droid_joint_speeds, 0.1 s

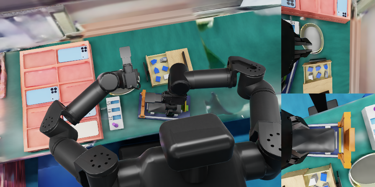R joints -65 -24 94 -104 -90 79 -30, 272 -57 50, 0 0 -100, 97 -22 0, 79. L joints -44 42 -61 -105 119 33 75, 439 120 135, 36 -3 -93, 2 -100 4, 16. Camera 65 122 1175, 25 -4 -97, -14 -99 0

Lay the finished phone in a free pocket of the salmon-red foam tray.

[-0.15, -0.04, -0.18, -0.10, -0.73, 0.22, -0.57, 0.38, 0.22, 0.90, 0.30, -0.62, -0.06, 0.40, -1.48, 0.68]
